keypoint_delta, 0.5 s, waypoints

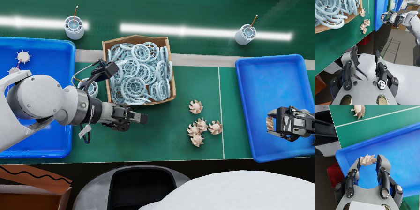R 506 802 116, -51 86 8, 14 0 99, 45. L 76 689 102, 84 54 -5, 54 -84 -3, 47. Camera 863, 18 96 20, 98 -19 0

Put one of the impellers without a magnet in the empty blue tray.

R506521499506501543494502454 L500500500498504500502496500
